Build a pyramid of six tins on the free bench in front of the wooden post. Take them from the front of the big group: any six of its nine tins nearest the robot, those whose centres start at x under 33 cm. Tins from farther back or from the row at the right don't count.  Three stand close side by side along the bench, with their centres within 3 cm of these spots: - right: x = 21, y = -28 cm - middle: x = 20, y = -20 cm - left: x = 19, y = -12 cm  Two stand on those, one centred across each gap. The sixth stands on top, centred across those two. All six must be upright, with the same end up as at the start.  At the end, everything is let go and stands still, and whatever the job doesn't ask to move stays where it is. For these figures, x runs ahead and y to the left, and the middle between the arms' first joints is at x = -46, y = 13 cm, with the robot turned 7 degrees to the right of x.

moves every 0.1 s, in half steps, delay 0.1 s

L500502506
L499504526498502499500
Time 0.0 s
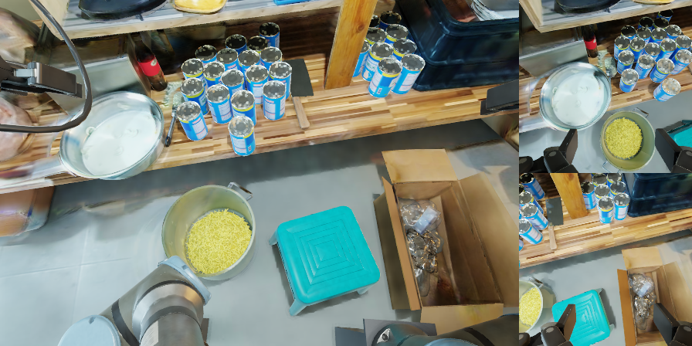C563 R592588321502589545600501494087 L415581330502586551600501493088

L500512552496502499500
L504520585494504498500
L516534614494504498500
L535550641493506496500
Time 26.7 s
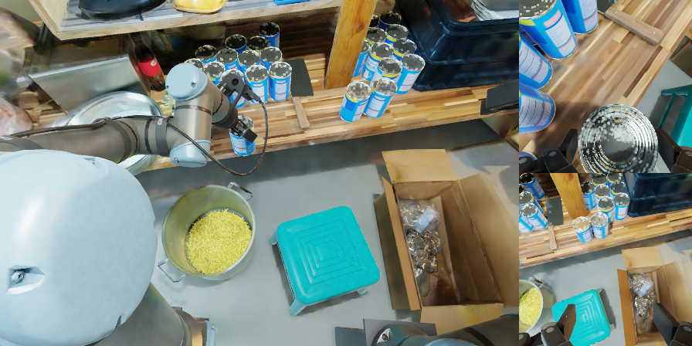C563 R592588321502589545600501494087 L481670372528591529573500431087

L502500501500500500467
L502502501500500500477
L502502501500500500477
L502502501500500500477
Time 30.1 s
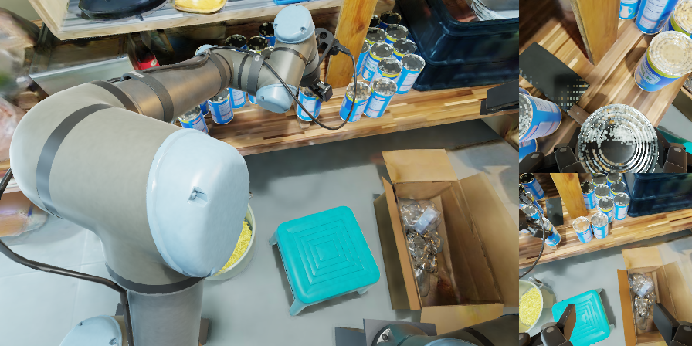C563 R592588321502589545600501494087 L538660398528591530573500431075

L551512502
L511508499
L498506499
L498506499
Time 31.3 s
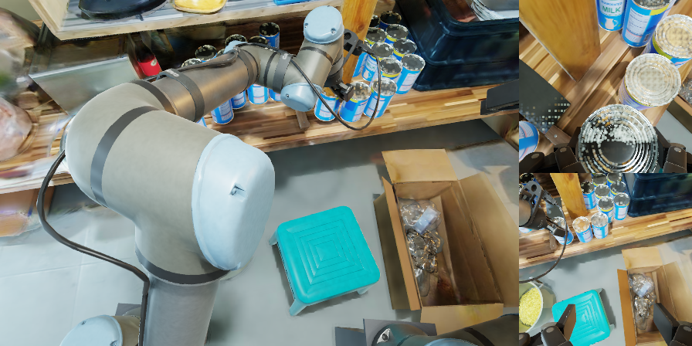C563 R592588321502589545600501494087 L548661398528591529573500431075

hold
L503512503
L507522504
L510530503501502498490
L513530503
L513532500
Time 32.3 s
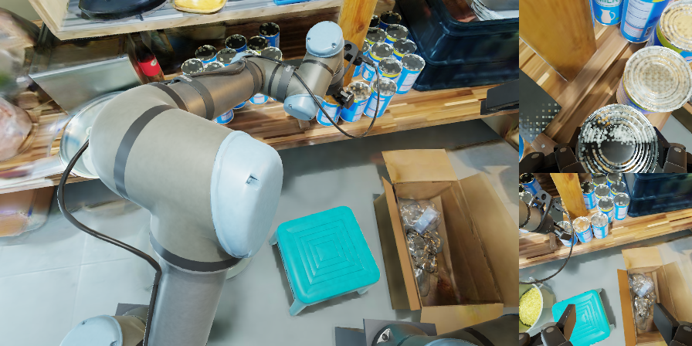C563 R592588321502589545600501494087 L551670399528591529572500431075

L500504500498500499512
L500504500498500499512
L497502500500500500506
hold
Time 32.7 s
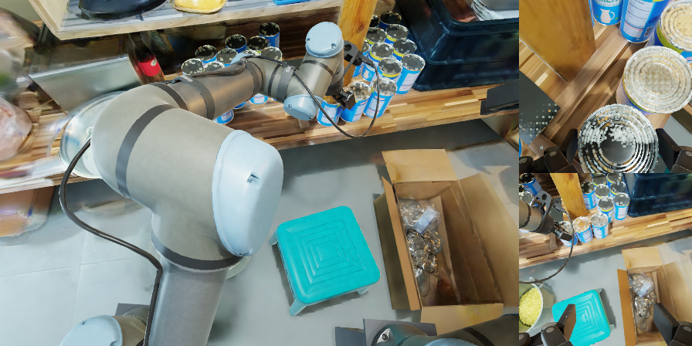C563 R592588321502589545600501494087 L551670399529591529572499431087

hold
L495492496
L491480492
L488470490
L488466490
L492474491
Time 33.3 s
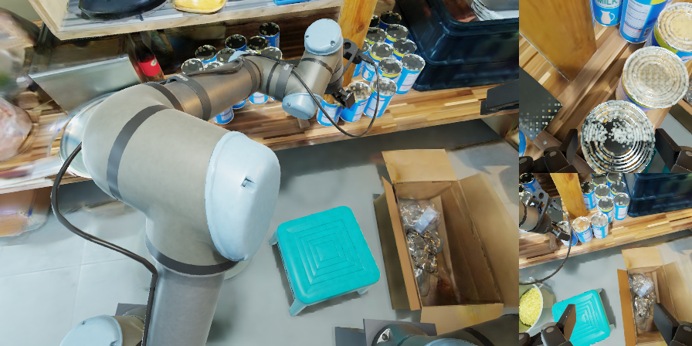C563 R592588321502589545600501494087 L550667398529591529572499431087

L494474492
L492472491
L489466491
L488466490
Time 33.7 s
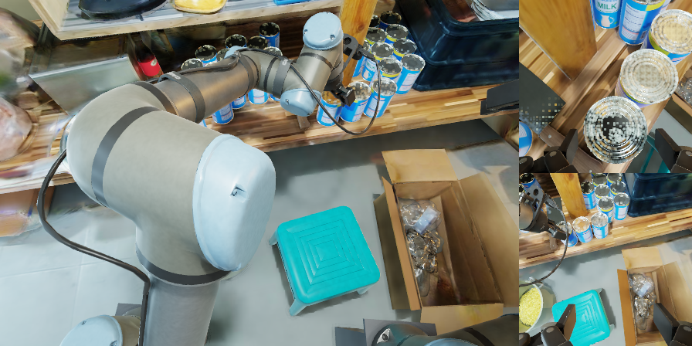C563 R592588321502589545600501494087 L549663397529591529572499431087

L491474492
L494486495
L498494499
hold
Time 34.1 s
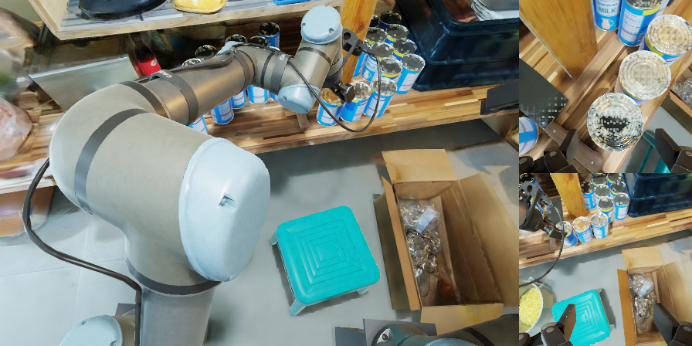C563 R592588321502589545600501494087 L547659395529591529572499431087

hold
L496494505502494501500
L485484514507478504500
L474472528513458506500
L466456534520442504500
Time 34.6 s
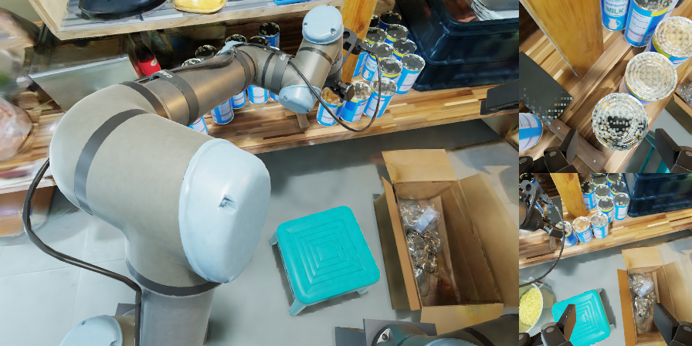C563 R592588321502589545600501494087 L546658397525591533577502437087

L463450534523438501500
L465446528524444497500
L476462516517460499500
L489480507508480499500
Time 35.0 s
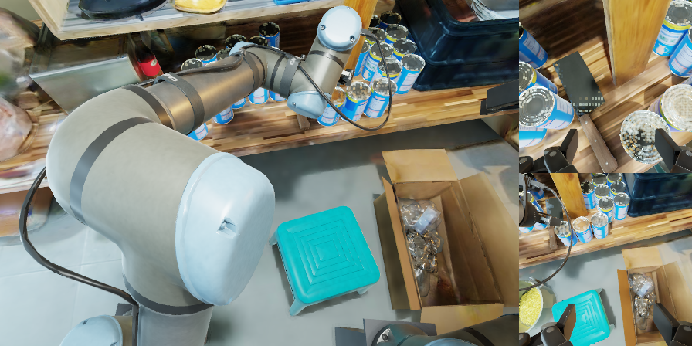C563 R592588321502589545600501494087 L539650403509585551595509469087

L499494502
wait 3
L499502502
L495506506500492500500
L487514512497480500500
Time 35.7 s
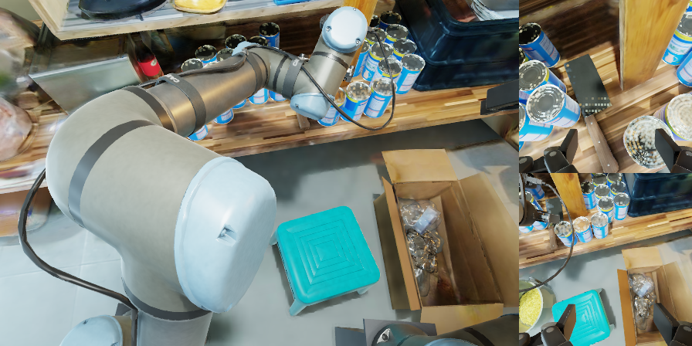C563 R592588321502589545600501494087 L538648403506584554596509475087

L479522519499466502500
L473526522499458502500
L468528525502452504500
L463528528503446505500
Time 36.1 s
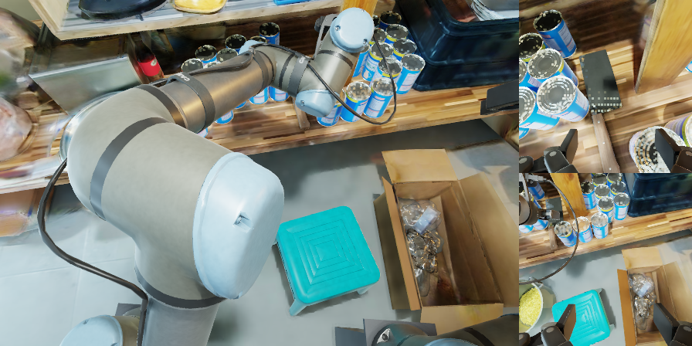C563 R592588321502589545600501494087 L534651407494584554599510495087

L461528527508442506500
L460524529512440508500
L461520527516440506500
L463516528520442507500
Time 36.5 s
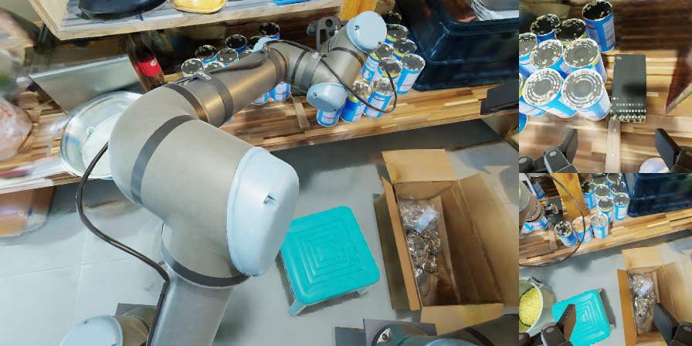C563 R592588321502589545600501494087 L527656412472581552594513531087

L465512525525446508500
L469508524526450509500
L473504519526456509500
L477500517528460508500
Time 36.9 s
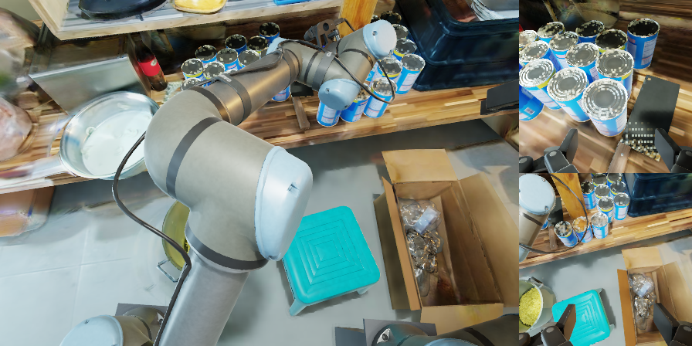C563 R592588321502589545600501494087 L521657417451571550578510562087

L483498514525468508500
L488498514523474507500
L492498509517482504500
L495500506511490502500
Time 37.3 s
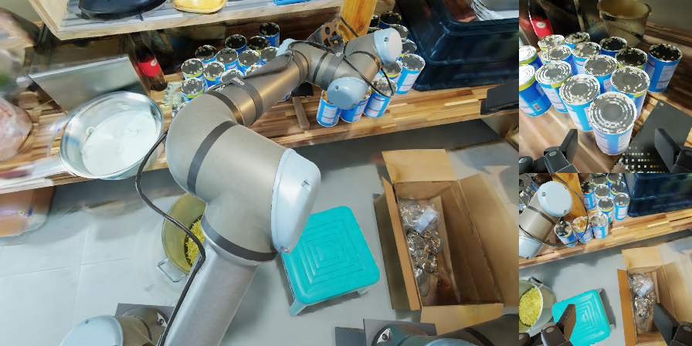C563 R592588321502589545600501494087 L518656419438561550564502577087

hold
hold
hold
hold
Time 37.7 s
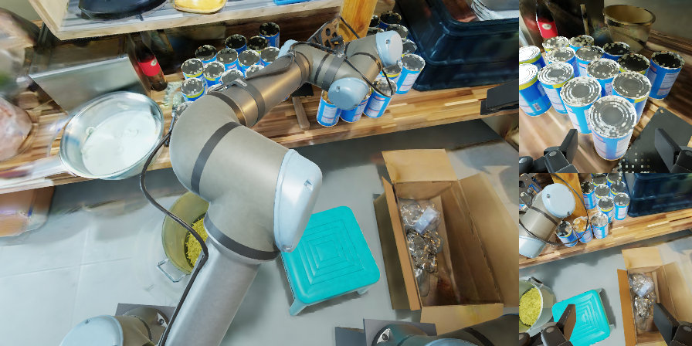C563 R592588321502589545600501494087 L517656420436559550561500579087

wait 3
L493508505502498504500
L485516508503498508500
L481522510507498511500
L480522512505500507500
L478524513
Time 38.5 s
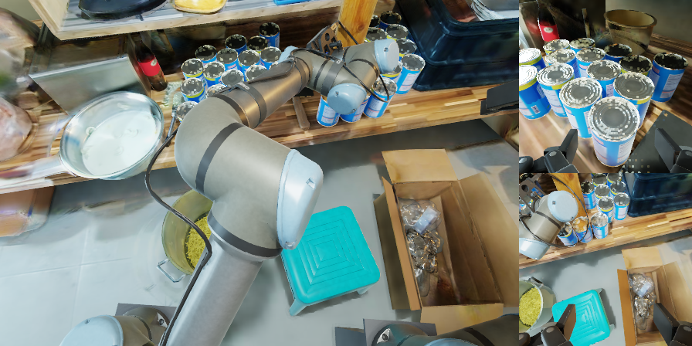C563 R592588321502589545600501494087 L515659421433554551561500579087

L479524516
L479524516
L484520513
L482520511
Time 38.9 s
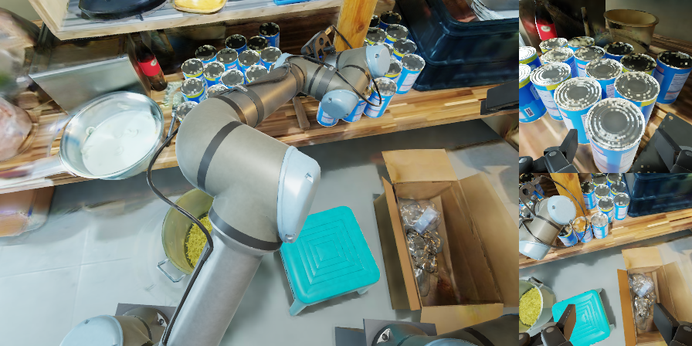C563 R592588321502589545600501494087 L512664424433554551561500579087

L482520511
L479524516
L479524516
L484520513
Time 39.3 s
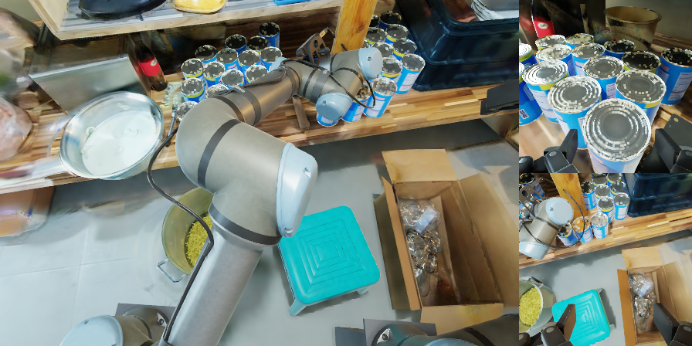C563 R592588321502589545600501494087 L509667426433554551561500579087

L488514508
L492510506
L493506505500500500465
L496504502500500500465
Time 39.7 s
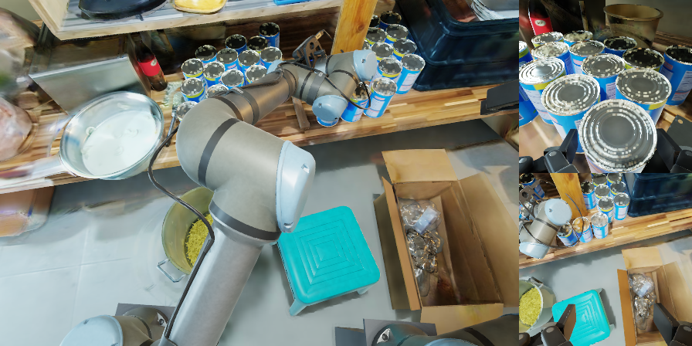C563 R592588321502589545600501494087 L507669427433554551561500579087

L497502500500500500467
L497502500500500500478
L497502500498500499478
L497502500498500499478
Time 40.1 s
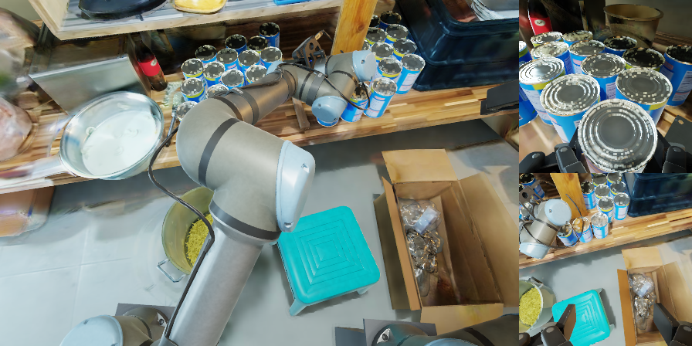C563 R592588321502589545600501494087 L507669427433553551561500579074

L499496489
L503492479
L505486470
L506482471
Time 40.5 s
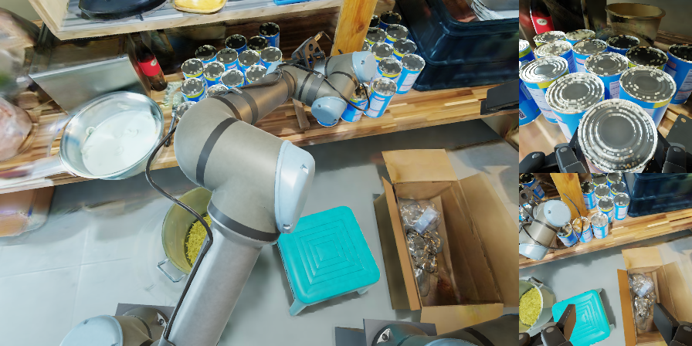C563 R592588321502589545600501494087 L507669424433554551561501579074

L505478473
L503480479
L504480480
L504482483
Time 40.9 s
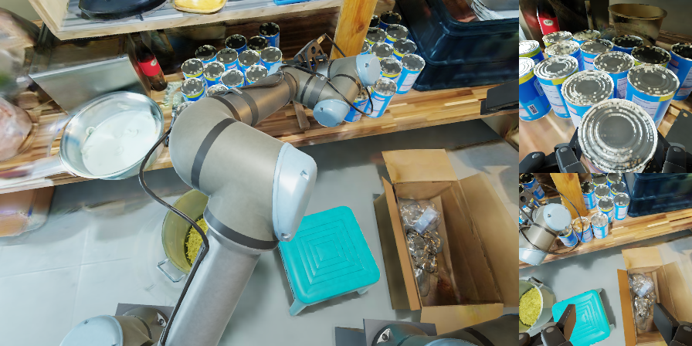C563 R592588321502589545600501494087 L508667420433554551561501579074

L506480481
L503482484
L502482486
L503484487
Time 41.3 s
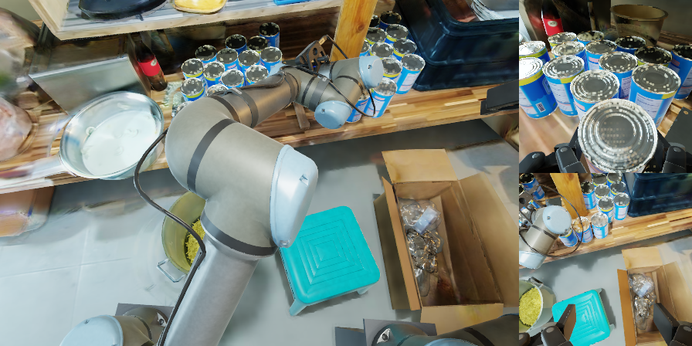C563 R592588321502589545600501494087 L509666417433554551561501579074

L503484487
L502486489
L501486490
L502486491
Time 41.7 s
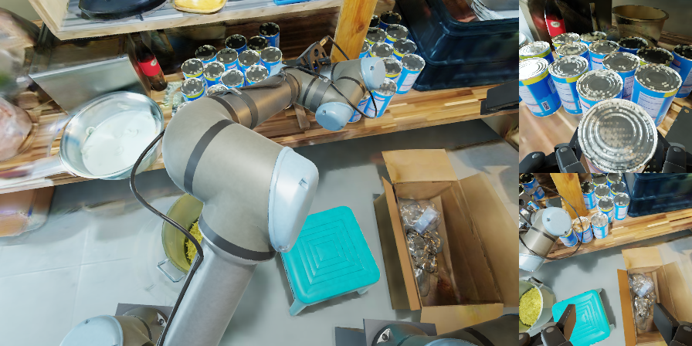C563 R592588321502589545600501494087 L509665415433554551561501579074

L501486493
L501486493
L501488496
L503480490
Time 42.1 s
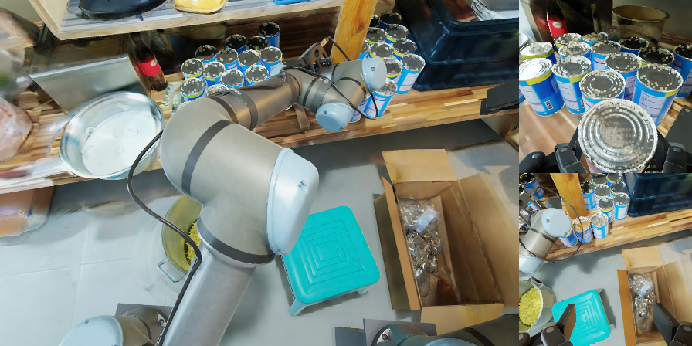C563 R592588321502589545600501494087 L509664413433554551561501579074

L503472487
L502474489
L501482496
L500492500
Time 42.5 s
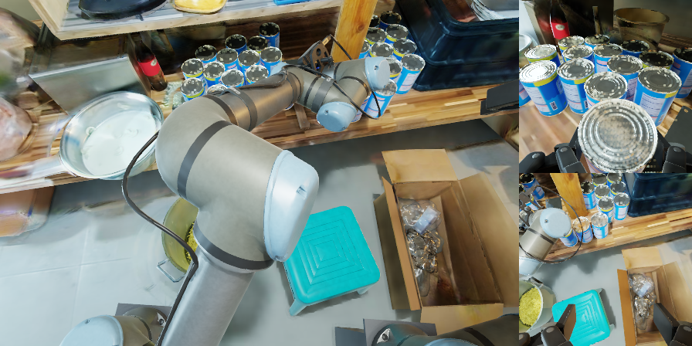C563 R592588321502589545600501494087 L510662412433554551561501579074

L500492500
L500490500
L500490500
L500490500
L500492500
L500492500
L500494500
L500496500
hold
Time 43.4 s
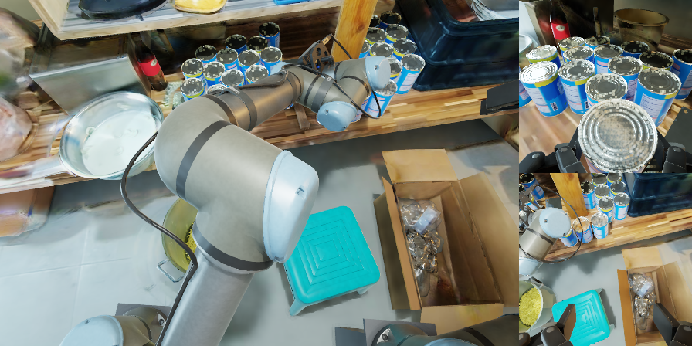C563 R592588321502589545600501494087 L510661411433554551561500579074

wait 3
L506492500500502500490
L518474494498512499490
L534448487497524497490
L551426478495536496490
L562408471495542496490
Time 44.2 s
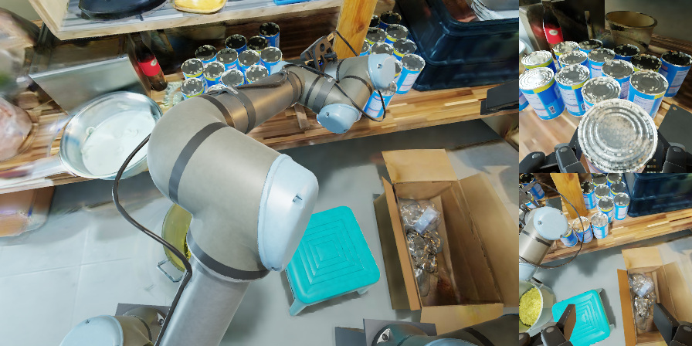C563 R592588321502589545600501494087 L513655410439555556568500573074

L565398464497548497490
L562394461501548498490
L555402460504544501490
L544418467506536502490
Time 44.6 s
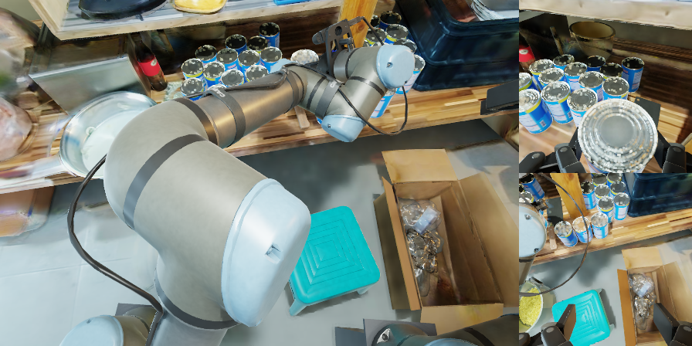C563 R592588321502589545600501494087 L526634403460556573588499548074

L528448477503524503490
L512478489502512501490
L504496498
hold
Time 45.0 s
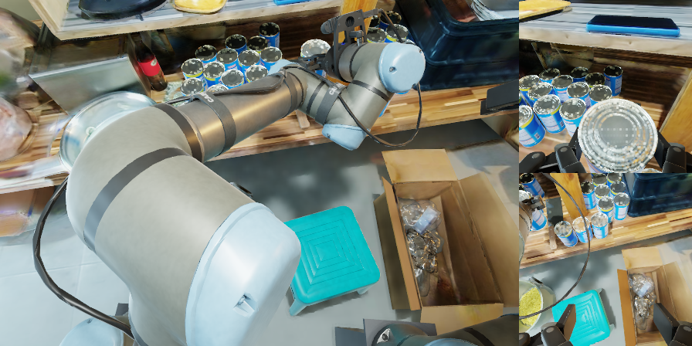C563 R592588321502589545600501494087 L529627400467554577592500539074

hold
hold
L509506502497504500490
L531518510494514498490
L561532518490530497490
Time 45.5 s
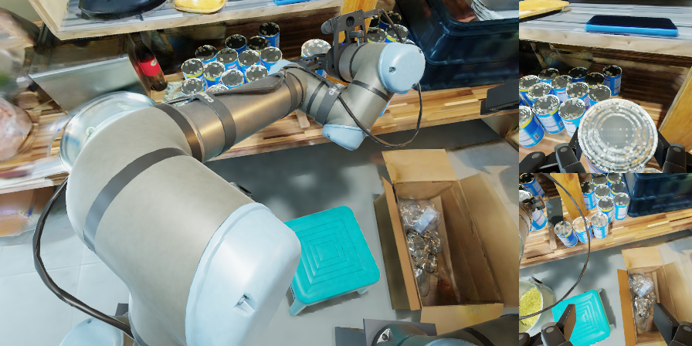C563 R592588321502589545600501494087 L530628400469555578593500537074

L592544528488546495490
L616546531488558495490
L633542529491568495490
L641532523497574497490
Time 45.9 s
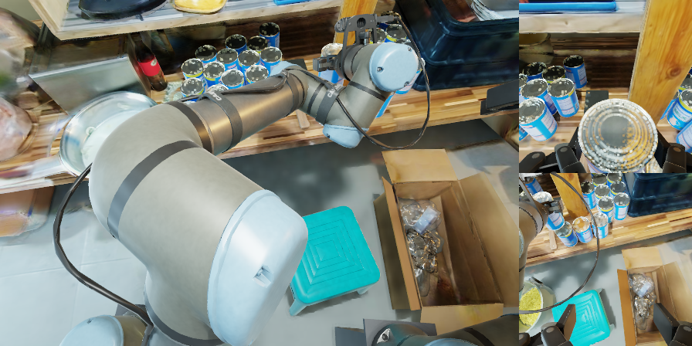C563 R592588321502589545600501494087 L547634405494561579600498509074

L637520515504574498490
L628508507510570498490
L609502499513562498490
L583498495514550499490
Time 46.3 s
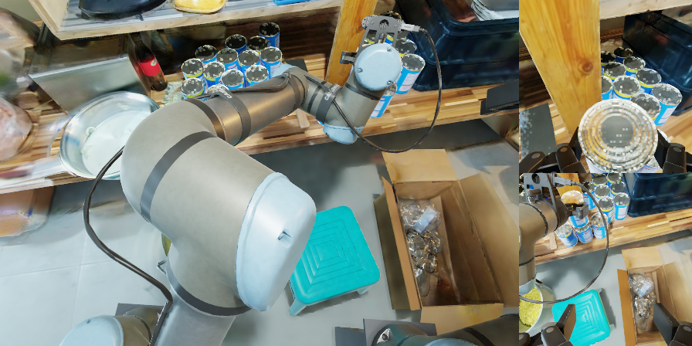C563 R592588321502589545600501494087 L572637407530559575593497464074

L551498496510532501490
L521500500504514501490
L503502503
L499506502
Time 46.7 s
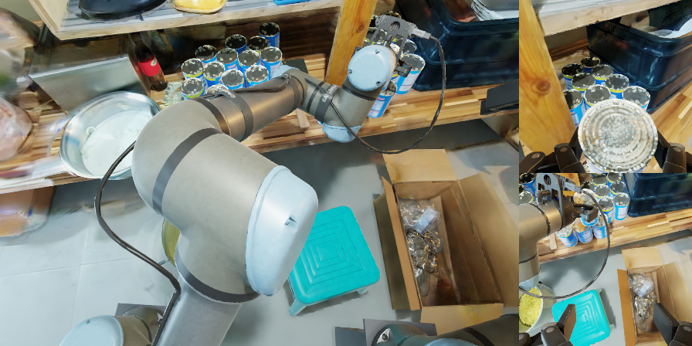C563 R592588321502589545600501494087 L581636406544554571585500447074

L499504502
L499504502
L499504502
hold
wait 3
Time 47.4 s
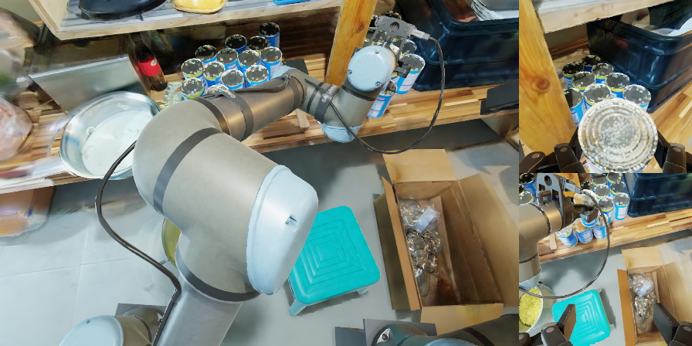C563 R592588321502589545600501494087 L581637406544555571585500447074

L500512500
L500524503
L499530502
L500524500
L500518497
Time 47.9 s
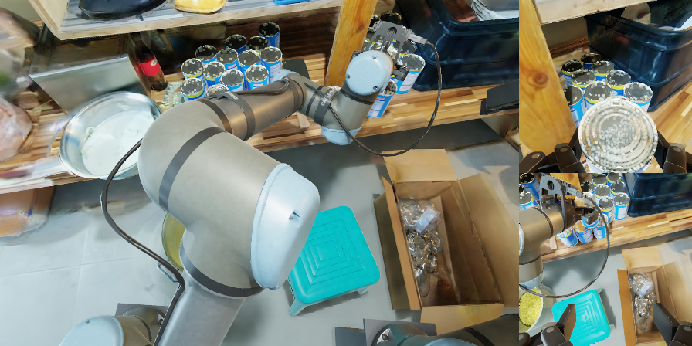C563 R592588321502589545600501494087 L581640407544555571585500447074

L501512498500500500514
L501508498500500500513
L501504498500500500513
L500504497500500500506
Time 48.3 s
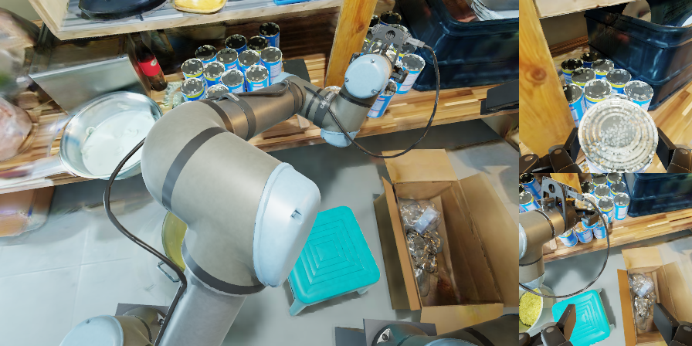C563 R592588321502589545600501494087 L581642407544554571585500448087

hold
L500504497
L495496490
L490486484
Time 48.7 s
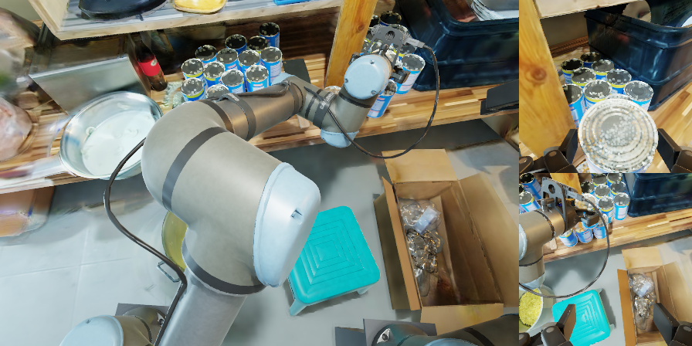C563 R592588321502589545600501494087 L581642406544554571585500448087

L487478478
L488470480
L488474477
L488472477
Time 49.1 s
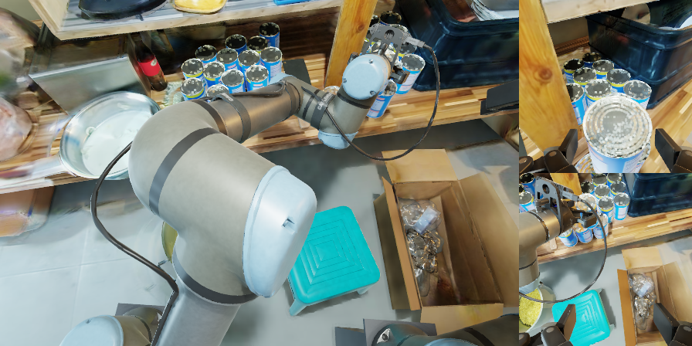C563 R592588321502589545600501494087 L578639403544554571585500448087

L492482482
L493480484
L492480482
L488472477
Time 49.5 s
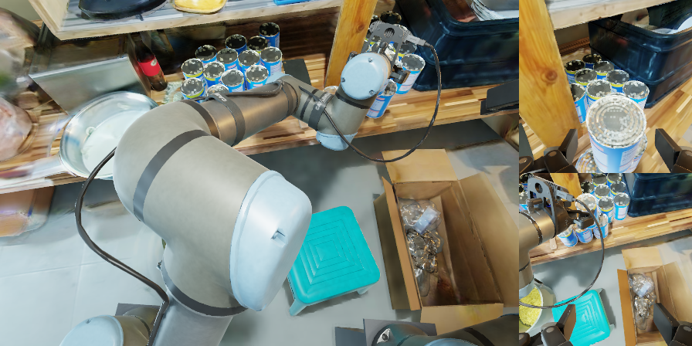C563 R592588321502589545600501494087 L576635400544554571585500448087

L488474477
L488474477
L488474477
L493480484
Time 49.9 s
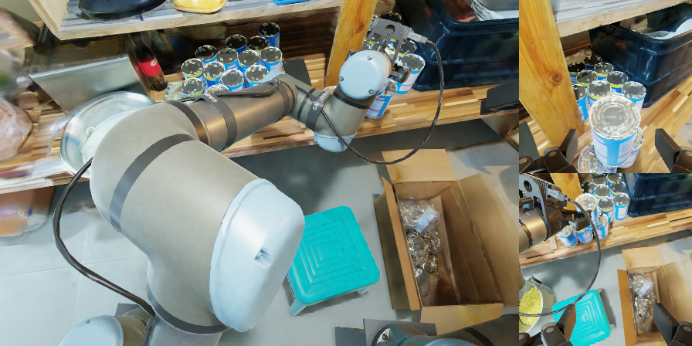C563 R592588321502589545600501494087 L574631397544554571585500448087

L498490490
L500496497
L500496497
hold
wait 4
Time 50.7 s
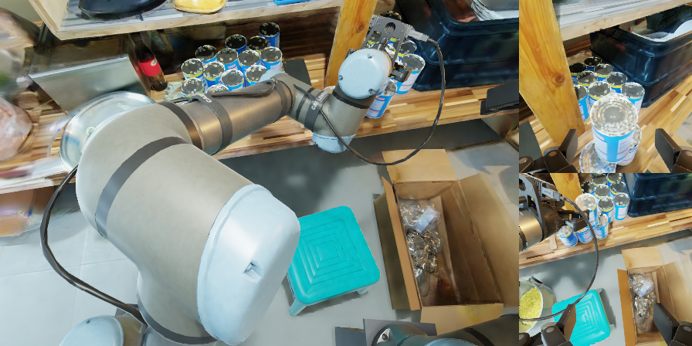C563 R592588321502589545600501494087 L574629395544554571585500448087

hold
L470510514496494502500
L386534547484478507500
L267564582467458511500
L308550565474466506500
L253562552467456508500
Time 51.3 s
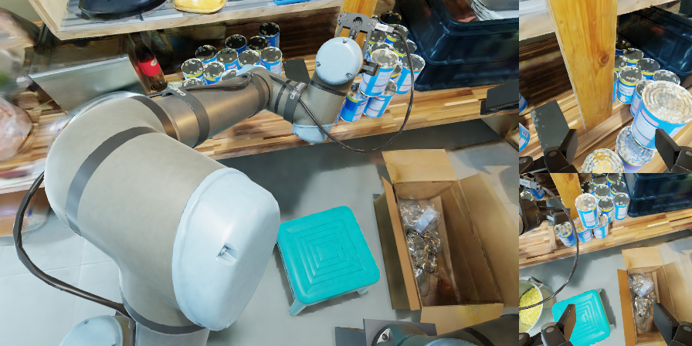C563 R592588321502589545600501494087 L550636404531564570592498461087

L200578528458444509500
L228568523462448507500
L239564488465450504500
L245564456463448503500
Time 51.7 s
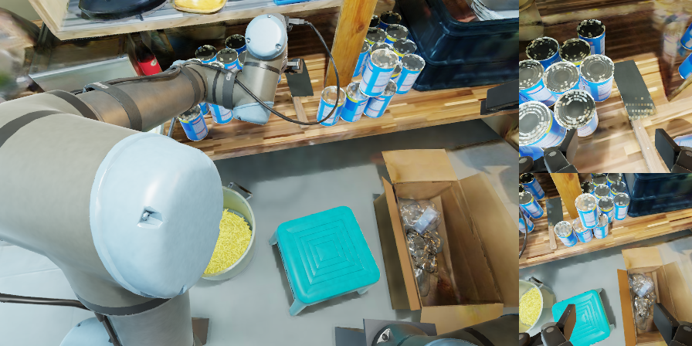C563 R592588321502589545600501494087 L503648408508581559600497492087

L271556460466454503500
L337538453475464502500
L398526465483478501500
L413520470486482501500
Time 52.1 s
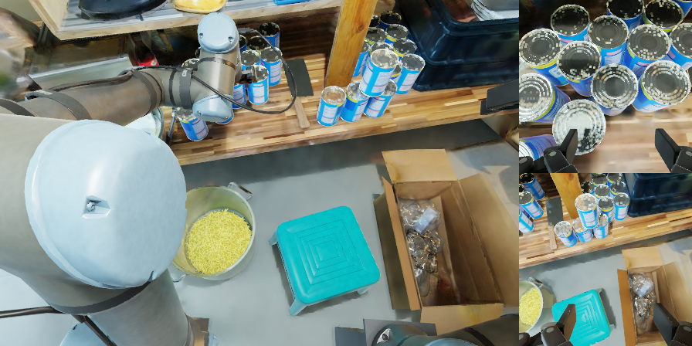C563 R592588321502589545600501494087 L464658399492591541598500520087

L478504495
hold
hold
hold
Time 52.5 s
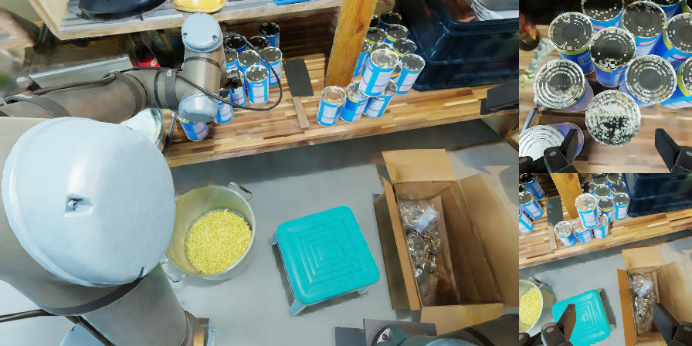C563 R592588321502589545600501494087 L462658398491591539598500521087

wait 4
L496512505
L492522509501500498500
L492522509
L495524509
L498528509
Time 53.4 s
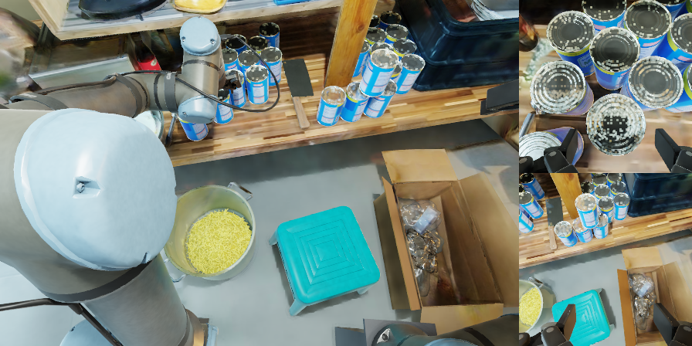C563 R592588321502589545600501494087 L461661400492591540598499521087

L498534511
L497530513
L497530513
L497526513
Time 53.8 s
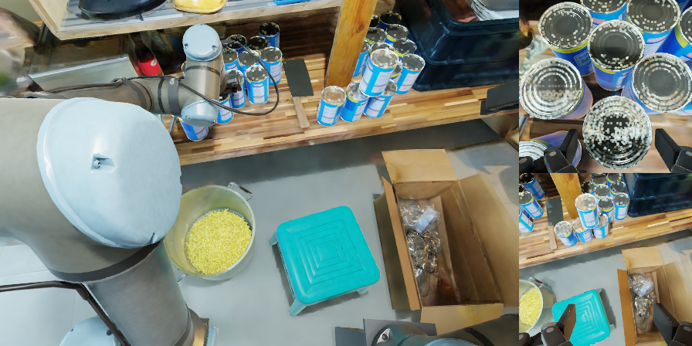C563 R592588321502589545600501494087 L460667402492591540598499521087

L499520510
L499512507
L499506504502500501465
L499504502502500501465
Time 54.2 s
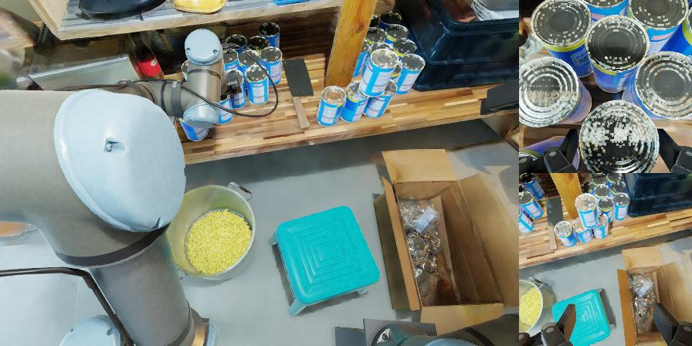C563 R592588321502589545600501494087 L460670403492591540598499521086

L499502502500500500467
L501502498500500500478
L501502498500500500478
L501502498500500500478
